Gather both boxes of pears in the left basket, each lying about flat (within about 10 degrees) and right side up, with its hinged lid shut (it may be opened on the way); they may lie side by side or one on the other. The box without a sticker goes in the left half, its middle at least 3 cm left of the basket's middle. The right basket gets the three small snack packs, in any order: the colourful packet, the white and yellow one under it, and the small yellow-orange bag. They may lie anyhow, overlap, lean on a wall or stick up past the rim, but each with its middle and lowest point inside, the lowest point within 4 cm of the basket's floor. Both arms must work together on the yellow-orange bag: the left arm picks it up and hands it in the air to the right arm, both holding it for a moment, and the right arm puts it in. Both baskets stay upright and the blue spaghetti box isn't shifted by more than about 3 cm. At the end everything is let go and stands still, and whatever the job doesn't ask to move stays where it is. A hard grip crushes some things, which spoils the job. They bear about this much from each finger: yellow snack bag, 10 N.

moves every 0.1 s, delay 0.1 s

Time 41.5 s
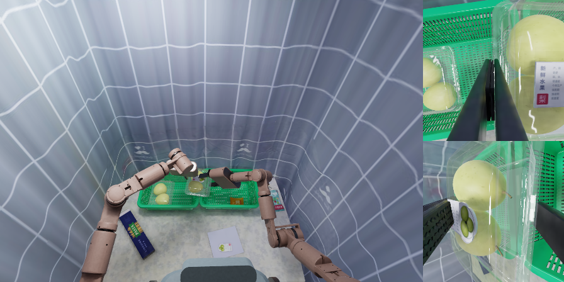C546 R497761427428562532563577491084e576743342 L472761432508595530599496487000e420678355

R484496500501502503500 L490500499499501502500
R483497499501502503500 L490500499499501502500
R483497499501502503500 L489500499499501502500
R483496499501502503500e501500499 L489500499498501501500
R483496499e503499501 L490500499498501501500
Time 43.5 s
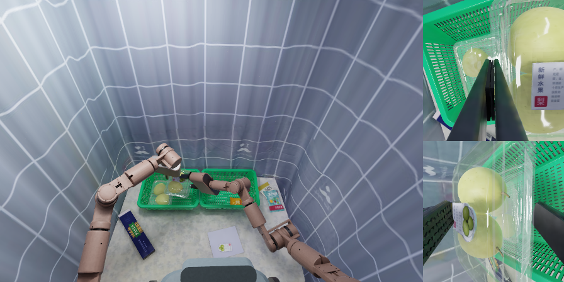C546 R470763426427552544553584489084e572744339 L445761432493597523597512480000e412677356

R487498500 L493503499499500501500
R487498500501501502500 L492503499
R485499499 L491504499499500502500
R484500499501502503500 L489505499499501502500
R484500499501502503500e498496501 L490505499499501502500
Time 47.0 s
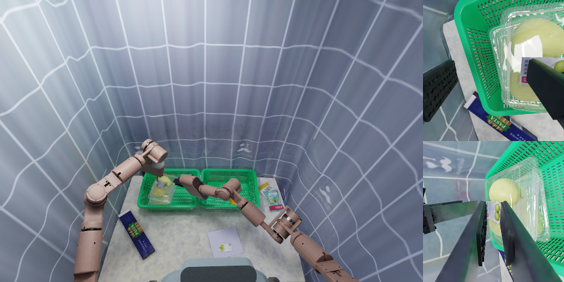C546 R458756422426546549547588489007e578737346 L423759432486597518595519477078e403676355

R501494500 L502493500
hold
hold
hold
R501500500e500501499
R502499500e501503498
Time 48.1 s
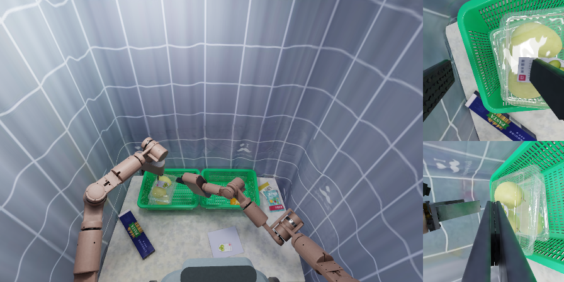C546 R462752422423542549545589493000e579741344 L424757432486597519595519477082e403674355

R521498506503499503500e506519487
R526498508504499503500e506520486
R532499510505499503500e508522484
R538502512506501503500e509523482
R543504514507502502500e509524480
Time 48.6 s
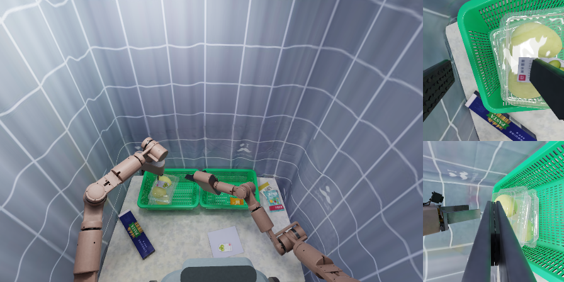C546 R475751427420534550540591503000e583751337 L424757432486597519595519477082e403674355

R550507514508502501500e510523479
R555509514509503500500e511523477
R561512513510505499500e511523475
R565514511510506498500e512522474
R568516508510506496500e512521474
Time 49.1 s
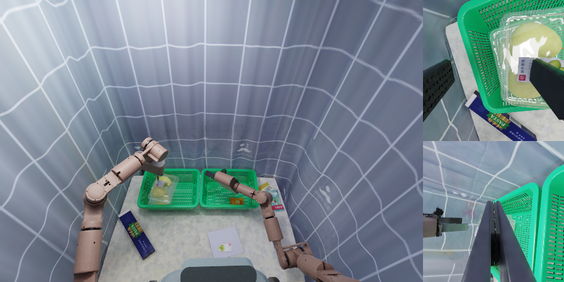C546 R503753435423523559542589519000e589763326 L424757432486597519595519477082e403674355

R571518506511507493500e512519473
R571518502511507492500e512518472
R571518498511507491500e512516472
R569518495510507490500e512515473
R565517492510507489500e512513473
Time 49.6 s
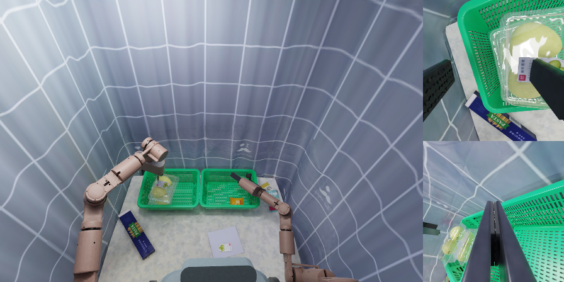C546 R539761438434519573557576533000e595772312 L424757432486597519595519477082e403674355

R561515490509506488500e511511475
R556514488508506488500e510509477
R551512487508505488500e509508478
R544510487506504489500e509507481
R537508488504504491500e508505484
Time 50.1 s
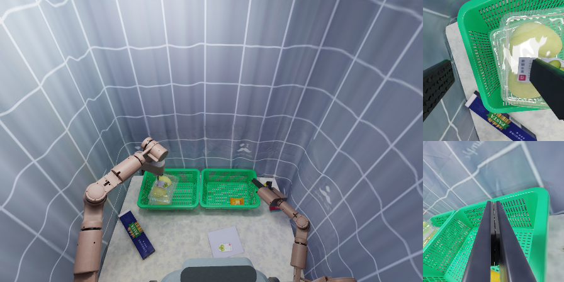C546 R569767433446518582575554538000e601777301 L424757432486597519595519477082e403674355

R529506490504503492500e506504487
R520505492503502494500e504503491
R512503495501501497500e502501495
R505501498e501500499
hold
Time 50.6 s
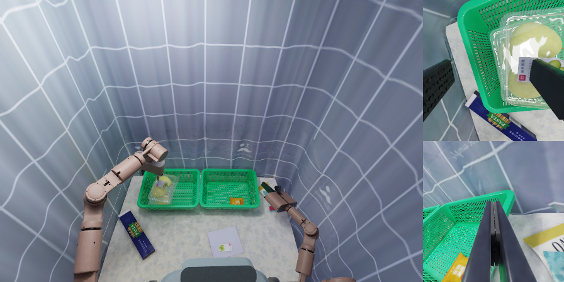C546 R580769429451519585582544537000e603779296 L424757432486597519595519477082e403674355

hold
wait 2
R502503498501500499500e500501497
R508509494502501496500e499502491
R515517488503501493500e497504483
R521524482504502491500e496504476
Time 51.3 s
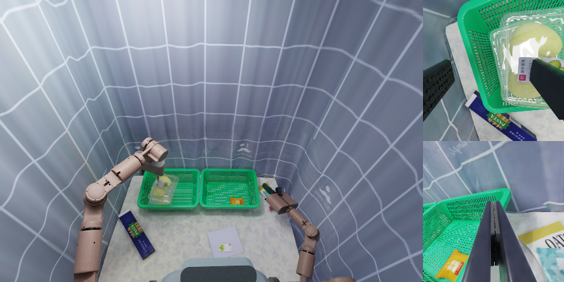C546 R583772427452519586584538538000e603779293 L424757432486597519595519477082e403674355

R525528478504503489500e495505470
R528531475504504488500e495504468
R529530474503504488500e495502468
R526527475502504489500e495501471
R521521479502503491500e496500477
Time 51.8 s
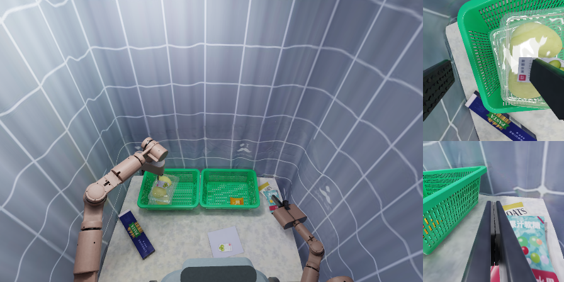C546 R597786416461521590592514536000e602781279 L424757432486597519595519477082e403674355

R513513486501502495500e498500486
R505505494e499500494
R500501499
hold
hold
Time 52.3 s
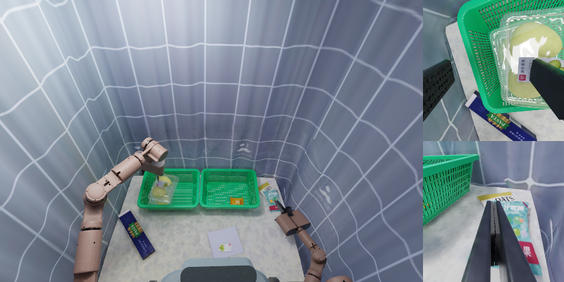C546 R601790412465522591594508534000e601781274 L424757432486597519595519477082e403674355

hold
R500503505497501499500
R499505511495502498500
R498504513495501498500
R498504513495501498500
R498504514495502497500
R499502510497501498500
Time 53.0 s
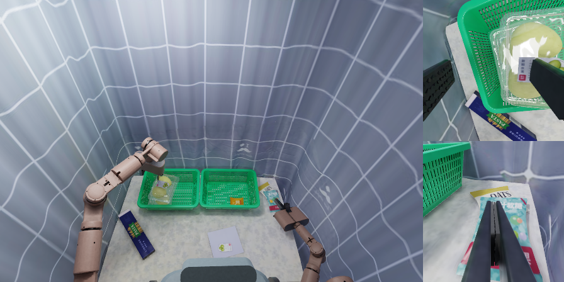C546 R602793417469531590595508530000e600781279 L424757432486597519595519477082e403674355

R499504508498500499500
R499509509498501500500
R498509510498501499500
R498505506
R499507502
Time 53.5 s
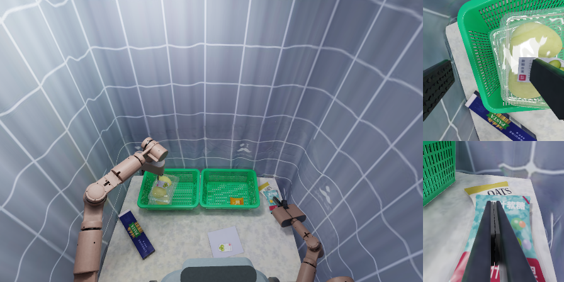C546 R601796422471536589596507528000e599781284 L424757432486597519595519477082e403674355

R500512500
R500511500
R500510500
R500510500
R503507495501501501500
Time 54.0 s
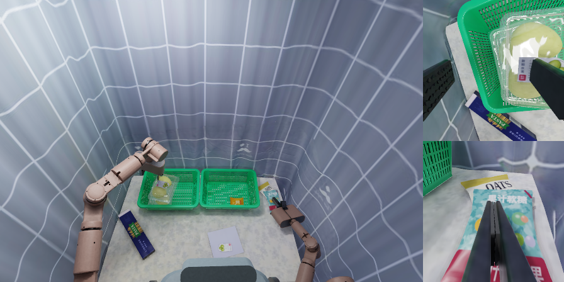C546 R601800423471535589596507528000e598781284 L424757432486597519595519477082e403674355

R507504490502502501500
R508503488
R508502488500503506500
R509502489499505511500e492500492
R509502489498505512500
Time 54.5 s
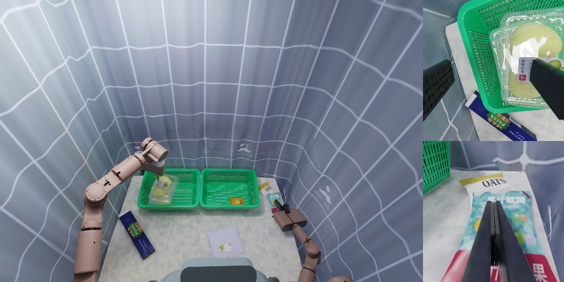C546 R604800418473531591596512525000e598781279 L424757432486597519595519477082e403674355

R510502489498505511500
R510502489498504511500
R510502489499504512500
R509502490499504511500
R508502491499505510500
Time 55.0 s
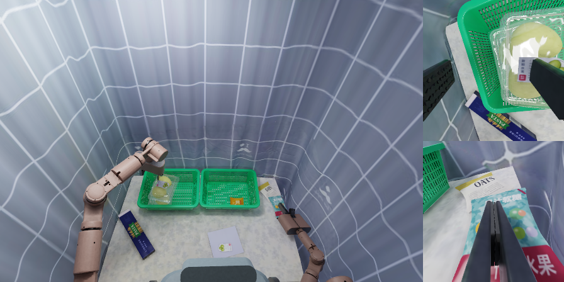C546 R609800413474528592593534516000e596781276 L424757432486597519595519477082e403674355

R507502492499505509500
R507502492498505509500
R509501491499504507500
R509502489500504504500
R508502490500504504500
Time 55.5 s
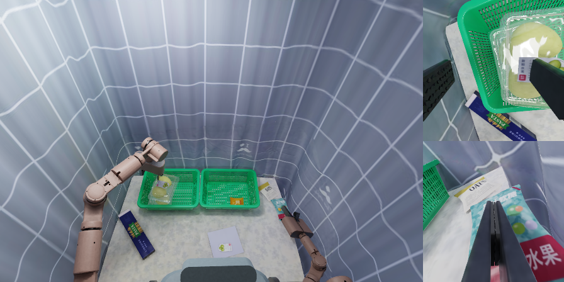C546 R614800409477525594587548508000e593781273 L424757432486597519595519477082e403674355

R504502493500502503500
R502496497
R501490499501500500500
R501488500
R500487500503500500540
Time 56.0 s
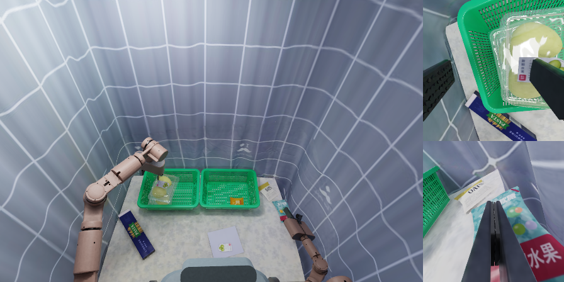C546 R615799406479524595586551506000e592781271 L424757432486597519595519477082e403674355

R500486499505500500540
R500486499505500502528
R500486499505500502510
R500489499504500501500
R500496500
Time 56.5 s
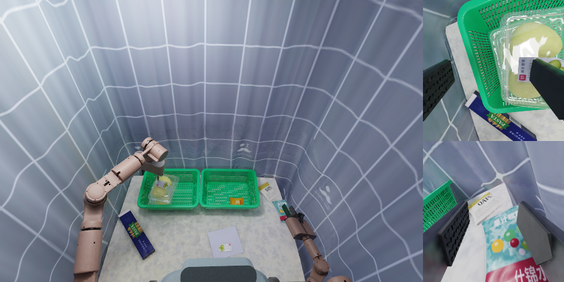C546 R616791406479516596585552510050e591780270 L424757432486597519595519477082e403674355

hold
hold
hold
R501500497499501503500e498500498
R504501492499503511500e494499496
R508503485498505520500e490498493
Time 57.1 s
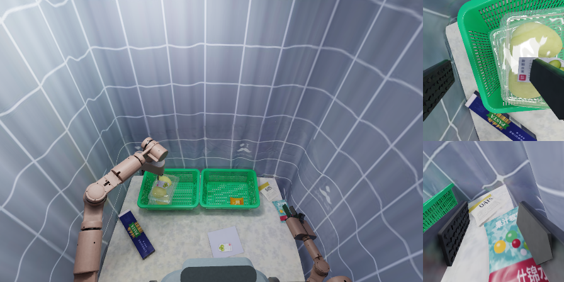C546 R616790405479515597582556509050e590780270 L424757432486597519595519477082e403674355

R512505479498507527500e487497491
R514505474498508529500e485496489
R514504472498508530500e485496489
R514504474499507527500e487496491
R512503479499506521500e490497493
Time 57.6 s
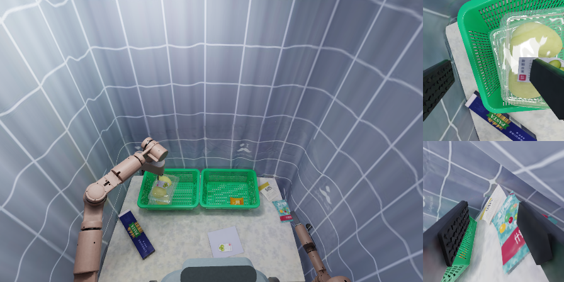C546 R623792394485510598545590498050e584779265 L424757432486597519595519477082e403674355

R507502486500504513500e493498495
R503501494500501505500e497499498
hold
hold
hold
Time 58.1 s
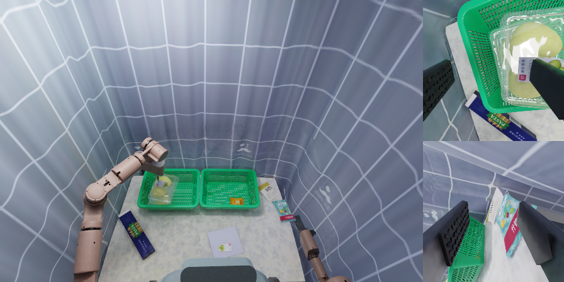C546 R625793389488508599529596496050e582778263 L424757432486597519595519477082e403674355

hold
R499506500498500501500
R499513499495501503500
R500515498495501503500
R500514499495500503500e511501489
R500514499494500504500e514501487
R500513498495500502500
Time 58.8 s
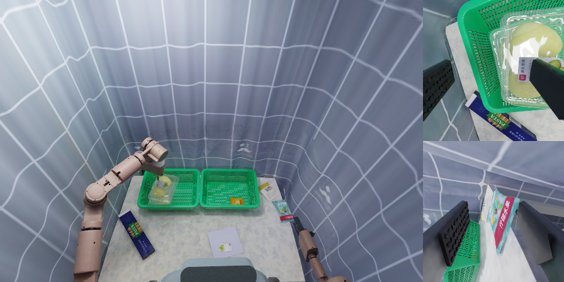C546 R625799388488516598523597487050e583778261 L424757432486597519595519477082e403674355

R499509504497500502500
R498508510498500502500
R499507512499499502500
R499505510e510502501
R499502511e509502500
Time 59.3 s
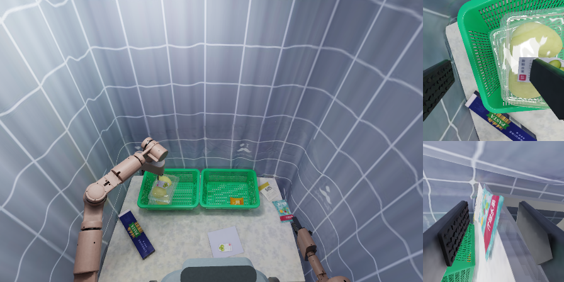C546 R625804392487520597519597483050e586779262 L424757432486597519595519477082e403674355

R498501513
R498501514
R499501514
R499501511
R499500512
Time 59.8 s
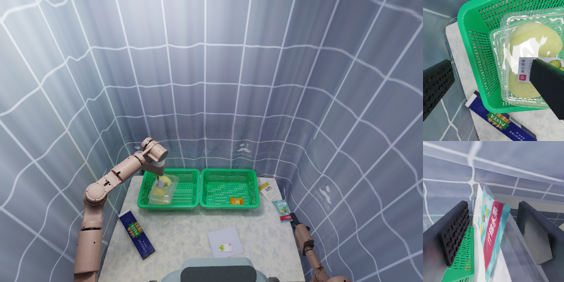C546 R624805398487520597519597483050e589780266 L424757432486597519595519477082e403674355

R499501514e508502506
R499500515e509502507
R498501514
R498500512
R501497506500499500492
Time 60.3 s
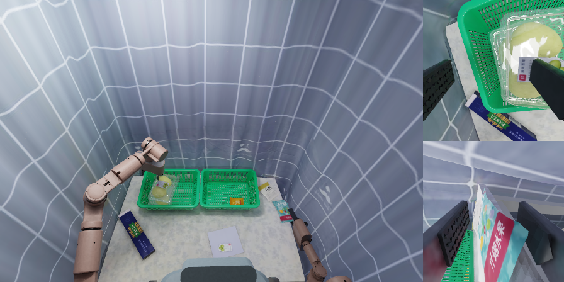C546 R623805405487520597519597483050e591780270 L424757432486597519595519477082e403674355

R504494503500499500492
R503496501500500500484
R501498500500500500484
R500500500499500500484
R500500500500500500484
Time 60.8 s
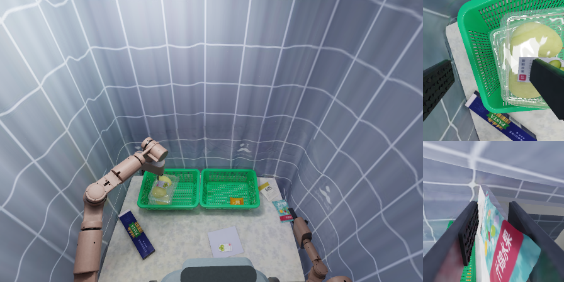C546 R623804406486520597518597483027e592781271 L424757432486597519595519477082e403674355

R500500500500500500485
R500500500500500500488
R500500500500500499491
R500501500500500499493
R500501500500500499493
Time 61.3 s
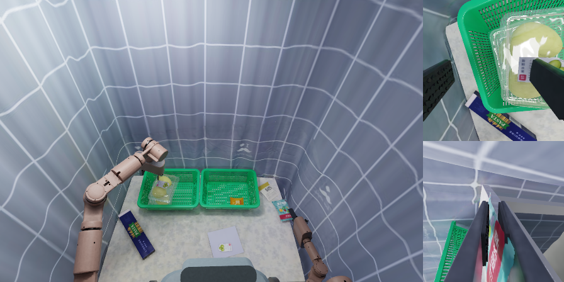C546 R623803406486519597518597483008e592781271 L424757432486597519595519477082e403674355

R500501500500500499495
hold
R500495500
R500490501
R500492501499500499495
R500491501500500500500
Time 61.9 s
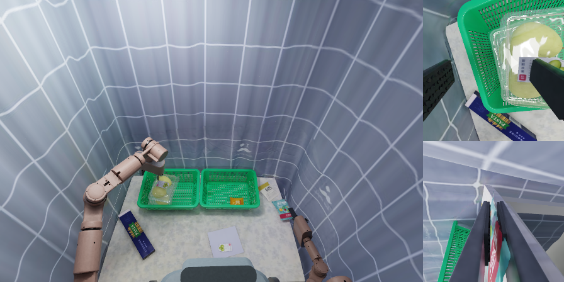C546 R623801407486520597518597483005e592781271 L424757432486597519595519477082e403674355

R499487502
R498486502502500500496
R498486502
R498486502502500501496
R498486502
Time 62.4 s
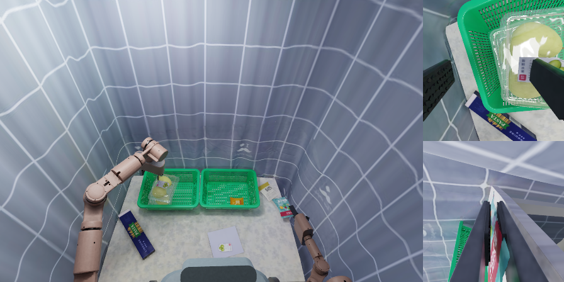C546 R622795408486518597519597485005e592781270 L424757432486597519595519477082e403674355

R499492501
R500498500
hold
hold
R497490508503501499496e493499508
R491465528509502494496e478497527
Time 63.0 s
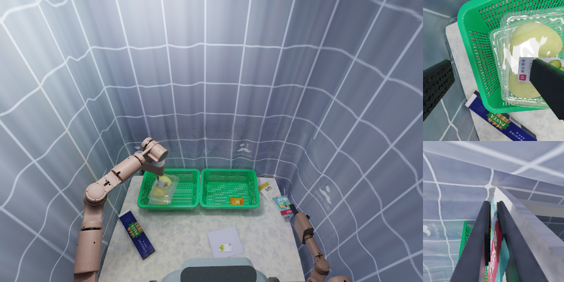C546 R622791408486517598520597486005e591780273 L424757432486597519595519477082e403674355

R485436546514504490496e463492548
R482418552517506489496e455485557
R482420545515506490496e457480552
R487444528510504495496e471484535
R495475511505502499496e488492515
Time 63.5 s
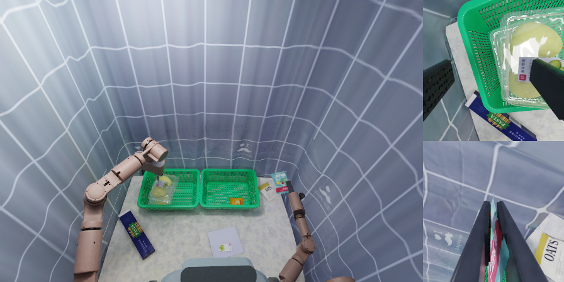C546 R614759428495495600537593507005e574775292 L424757432486597519595519477082e403674355

R499495502
hold
hold
hold
R493498504499498500496e501499503
R473496512498493500496e499497509
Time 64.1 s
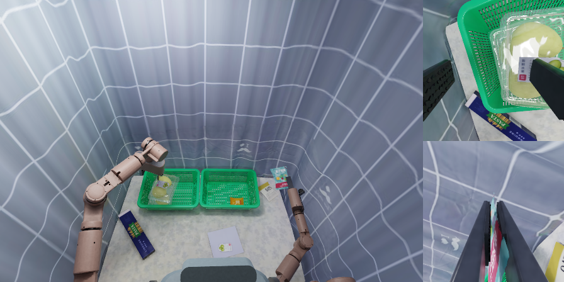C546 R613756430496493600537592508005e571773296 L424757432486597519595519477082e403674355

R448493522498487500496e496493517
R425489527496481500496e494490525
R409487527494477499496e493486530
R402487523492476497496e492483533
R401489515490476496496e492480533
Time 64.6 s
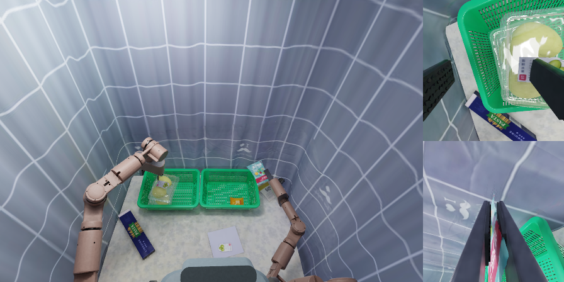C546 R578752441466502594535593511005e569768306 L424757432486597519595519477082e403674355

R408492506489477494496e491478533
R420495499488480492496e492478531
R435497495488484492496e493478527
R451498492489488492496e494481522
R468500492492492493496e496485517
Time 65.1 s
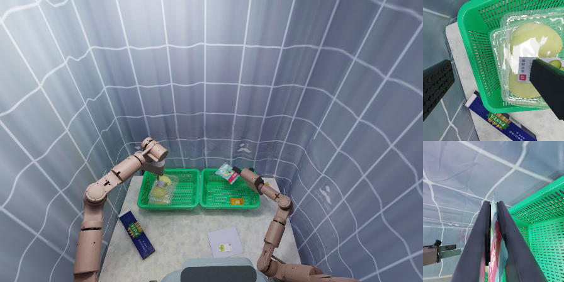C546 R535751441437528573543590503005e564758321 L424757432486597519595519477082e403674355

R483499496496495495496e498491510
R493499499498498498496e499495505
R499498500
hold
hold
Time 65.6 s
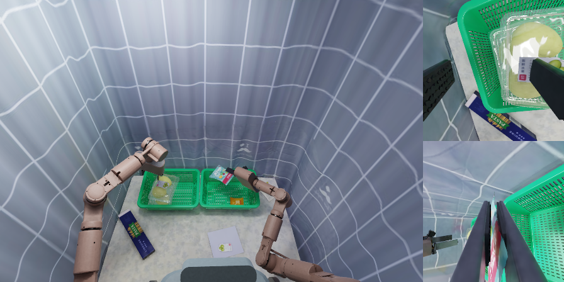C546 R529751439434536567548588501005e563754325 L424757432486597519595519477082e403674355

hold
R498522503498500499496e502503497
R497572507493500494496e506510492
R497610504489500490496e509514489
R498594497490500491496e508512490
R499543496495500496496e504506495
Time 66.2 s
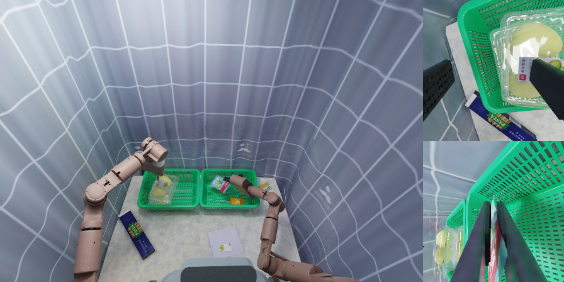C546 R527782441438548562556582492005e565757322 L424757432486597519595519477082e403674355

R500508499
hold
hold
hold
R500500500500500500516
R500500500500500500516
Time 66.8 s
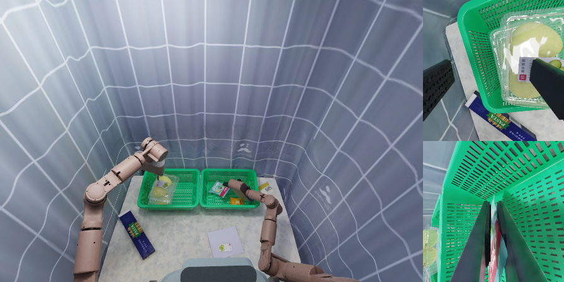C546 R527788440439551561558581490009e566759321 L424757432486597519595519477082e403674355

R500500500500500500506
hold
hold
hold
R505497500500500500511
R510493500500500500511
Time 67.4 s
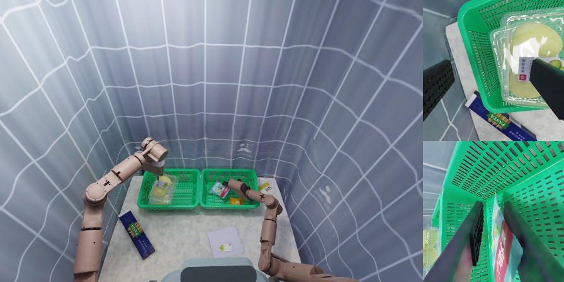C546 R527788440439551561558581490024e567759321 L424757432486597519595519477082e403674355

R512491501e521508502
R512492501e527510502
R513493500
R513492501
R510493501e518505503
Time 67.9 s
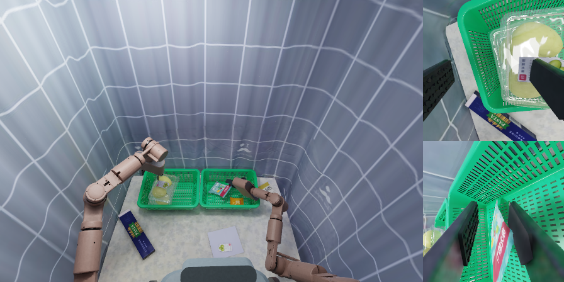C546 R533784440439551561558581490030e574762323 L424757432486597519595519477082e403674355

R508494497e521508499
R510494492
R510493491
R509494491
R508494492e514506496
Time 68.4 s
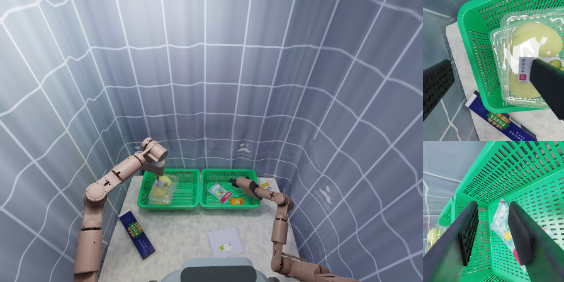C546 R537780437439551561558581491030e581764323 L424757432486597519595519477082e403674355

R505490496e514503500
R503488499
R501486500
R500485500
R500485500
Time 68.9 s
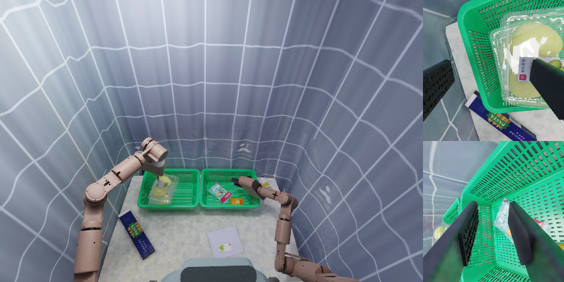C546 R539774436439551561558581490030e585764324 L424757432486597519595519477082e403674355

R500486500e507498506
R500486500e509498506
R501487501
R502486501500500500470
R503485500500500500470
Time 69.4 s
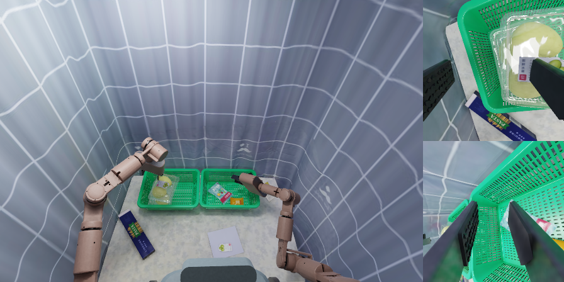C546 R539767436439551561558581490018e586762327 L424757432486597519595519477082e403674355

R503486500501500500495
R504486500
R504486500
R503490501
R501496501e506498504
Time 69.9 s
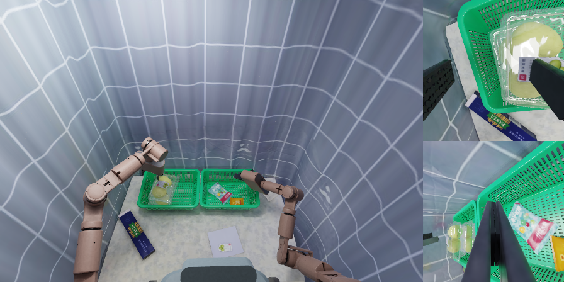C546 R541760436439551561558581491000e587760330 L424757432486597519595519477082e403674355

Re506499502
hold
hold
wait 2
R503501500501500499500e502500500
R511504502503499498500e505503497
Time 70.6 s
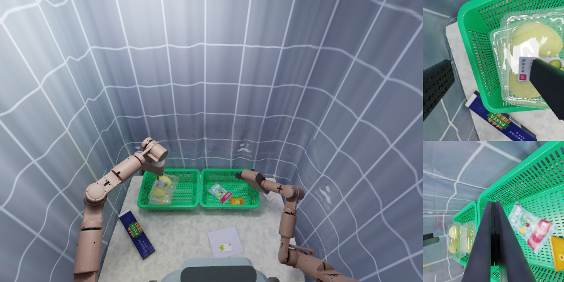C546 R541759436439551561558581491000e589761330 L424757432486597519595519477082e403674355

R521509503506498496500e510507493
R531513504509498494500e514511488
R539517503511499492500e516514484
R544518502512499491500e518515482
R547518501512499490500e519514481
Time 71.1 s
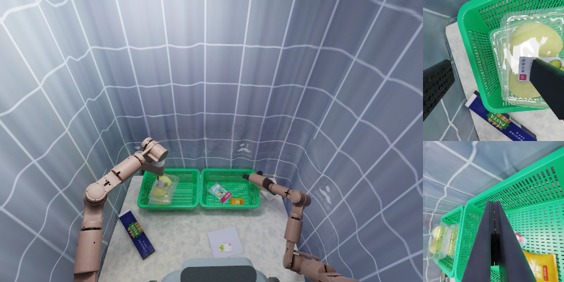C546 R555764438442546567567574507000e595765325 L424757432486597519595519477082e403674355

R549516500512500489500e519513481
R546514499511500489500e518512481
R540512498509500491500e516509483
R532508497507500493500e512507487
R520505498504501495500e507504491
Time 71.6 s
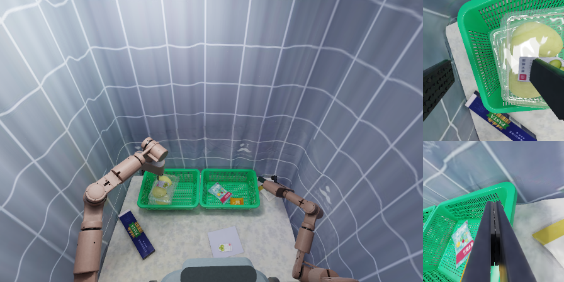C546 R578771438449541576579556523000e604771317 L424757432486597519595519477082e403674355

R507502499e503502496
hold
hold
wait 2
R502503499501500499500e500502497
R506510497504500495500e498505489
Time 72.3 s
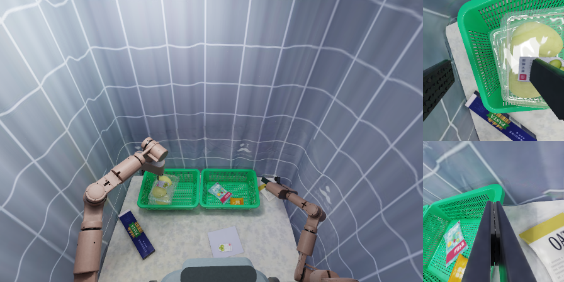C546 R582772438451541577582553523000e605772314 L424757432486597519595519477082e403674355

R510519494508500490500e494510479
R514526490510501486500e492513470
R518530487509502483500e491513465
R520530484509502482500e491511464
R520527483508502483500e491509466
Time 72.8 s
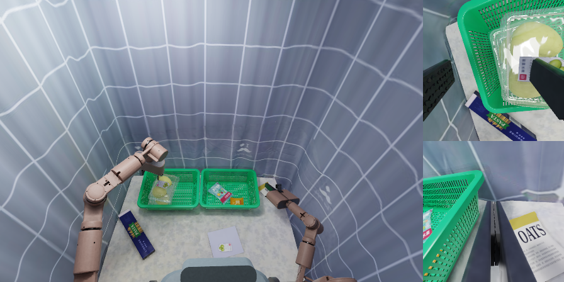C546 R590782434462538585592525530000e603777302 L424757432486597519595519477082e403674355

R517523484505502487500e492506472
R511514489502502492500e495504482
R504506495e498501493
hold
hold
